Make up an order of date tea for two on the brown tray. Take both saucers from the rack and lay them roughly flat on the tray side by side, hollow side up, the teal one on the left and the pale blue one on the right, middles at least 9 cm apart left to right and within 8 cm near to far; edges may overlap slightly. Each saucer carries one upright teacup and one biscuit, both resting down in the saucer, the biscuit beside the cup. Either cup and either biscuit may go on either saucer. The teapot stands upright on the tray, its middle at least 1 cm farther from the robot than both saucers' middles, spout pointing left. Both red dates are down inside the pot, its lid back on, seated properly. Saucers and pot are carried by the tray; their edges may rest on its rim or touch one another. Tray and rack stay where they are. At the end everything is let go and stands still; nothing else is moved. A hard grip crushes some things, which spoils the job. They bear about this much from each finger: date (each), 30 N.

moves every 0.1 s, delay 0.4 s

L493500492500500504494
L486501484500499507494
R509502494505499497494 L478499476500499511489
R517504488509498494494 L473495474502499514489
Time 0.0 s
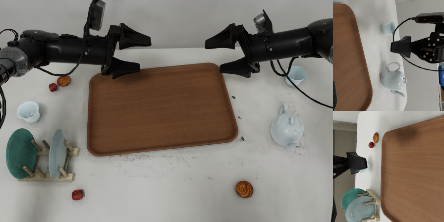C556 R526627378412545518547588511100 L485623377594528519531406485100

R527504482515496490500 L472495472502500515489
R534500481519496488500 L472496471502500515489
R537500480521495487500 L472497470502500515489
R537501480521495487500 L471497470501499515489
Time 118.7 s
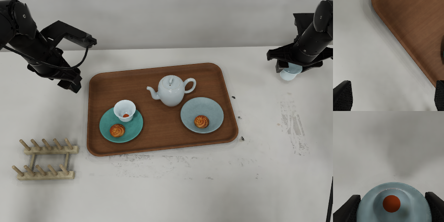C556 R579649386500597525600499503055 L436637368514597518584498446072

R461503488501489500500
R462503488501489500500
R462503487501490500500
R461502487501490500500
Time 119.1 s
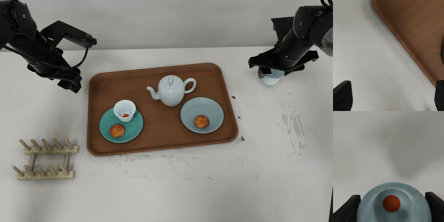C556 R566648382498597525599499514055 L436637368514597518584498446072

R461502487501490500500
R461502487501490500500
R461503487501490500500
R462503487501490500500
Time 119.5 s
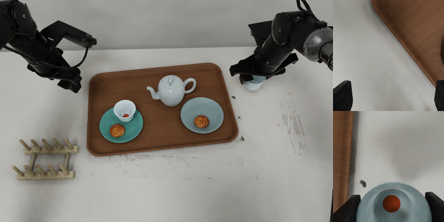C556 R553648378495597525597499525055 L436637368514597518584498446072

R462503487501490499500
R463504487501490499500
R465505488500490499500
R476506492500493500500
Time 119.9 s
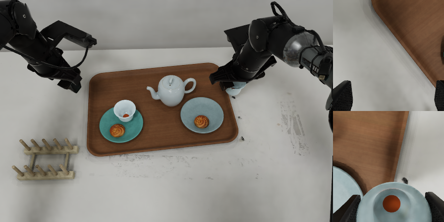C556 R539648374492597525594499535055 L436637369514597518584498446072

R482511495500495500500
R486517496500495499500
R487519497500496499500
R491517498500497500500
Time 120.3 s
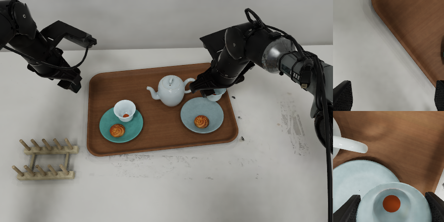C556 R526648369489596524589499545055 L436637368514597518584498446072

R495518498
R499519499
R500520499
R501521499
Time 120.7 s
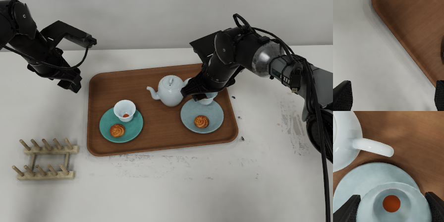C556 R522650368488596524587499549055 L436637368514597518584498446072

R501520499
R501520499
R501518498
R501515498
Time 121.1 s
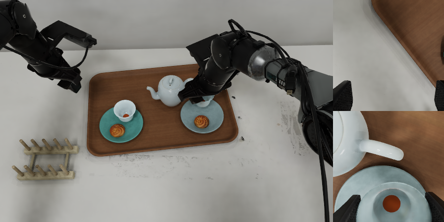C556 R520652368488596524587499550055 L436637368514597518584498446072

R501513498
R501511499
R501511498
R501511498
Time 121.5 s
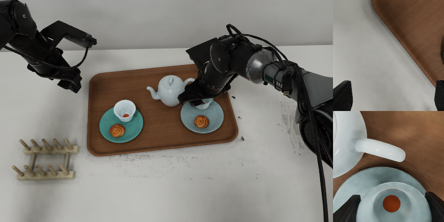C556 R520655368488596524587499550055 L436637369514597518584498446072

R501511498
R501509498
R500506499
R500503500
hold
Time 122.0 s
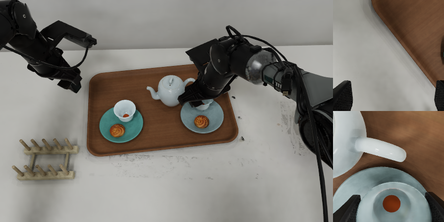C556 R520656368488596524587499550055 L436637369514597518584498446072

hold
hold
hold
hold
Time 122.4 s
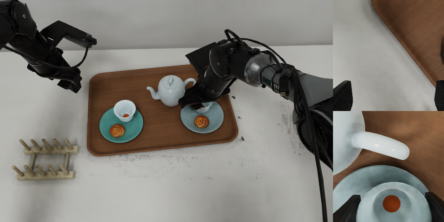C556 R521658367488596523586498551055 L436637369514597518584498446072

R500500500500500500518
R500500500500500500518
R500500500500500499510
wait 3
R501489499
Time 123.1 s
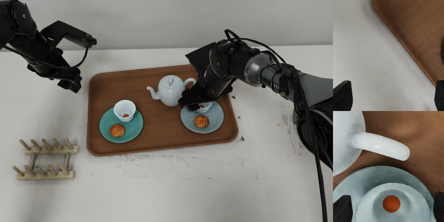C556 R520658367488596524586499551072 L436637369514597518584498446072

R502479497
R504468496
R505457497
R514459502501503501500
R523466505501505501500
R533476509501508500500
R538483511500509500500
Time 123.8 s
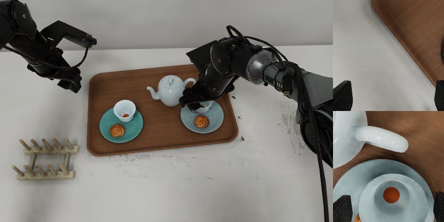C556 R521654366488597522586499551072 L436637369514597518584498446072

R539486511500510500500
R540487511500509500500
R539485512501510501500
R539485512501509501500
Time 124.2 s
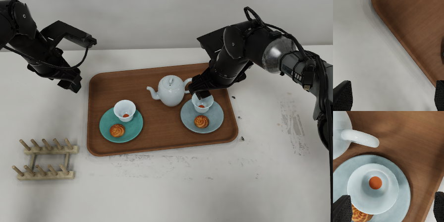C556 R528645368489597524589498546072 L436637369514597518584498446072

R535485511501509501500
R531485510501508501500
R525486508501506501500
R515488505501504501500
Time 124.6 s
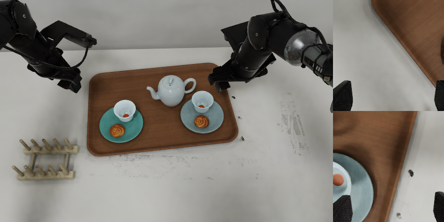C556 R541644372492597524593498537072 L436637369514597518584498446072

R512490504501503501500
R511490503500503501500
R512490503500503501500
R512491503500503501500
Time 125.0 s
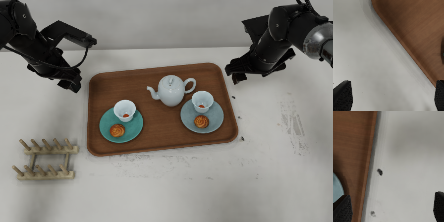C556 R551642375494597525596498529072 L436637369514597518584498446072

R511493503
R510494503500502500500
R510494502500502500500
R508496501
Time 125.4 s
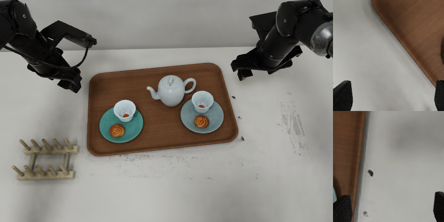C556 R554640376495597526596498526072 L436637369514597518584498446072

R506497501
R504497501
R503497500
R503499499
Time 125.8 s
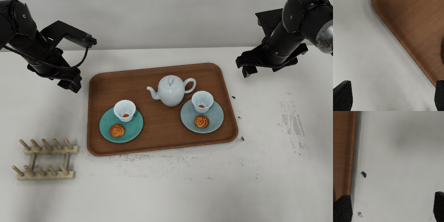C556 R556639377495596526597498524072 L436637369514597518584498446072

R503499499
R502499499
R502499499
hold
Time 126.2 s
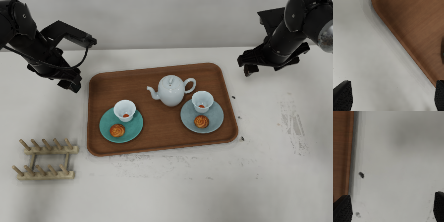C556 R557638377495596526597498524072 L436637369514597518584498446072

hold
hold
hold
hold
hold
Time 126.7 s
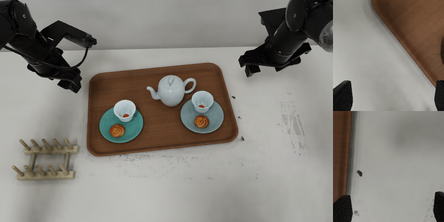C556 R558638377495597526597498524072 L436637369514597518584498446072

hold
hold
hold
hold
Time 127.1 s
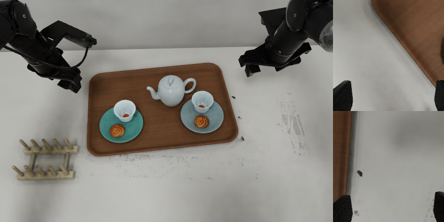C556 R558638377495597526597498524072 L436637369514597518584498446072

hold
hold
hold
hold
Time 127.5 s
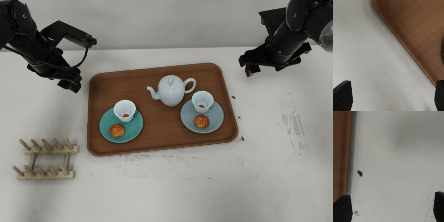C556 R558638377495597526597499524072 L436637369514597518584498446072

hold
hold
hold
hold
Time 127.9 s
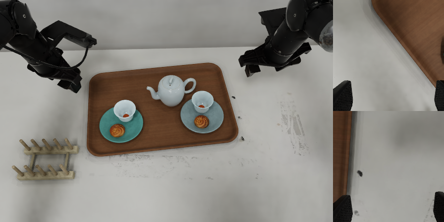C556 R558638377495597526597499524072 L436637369514597518584498446072

done
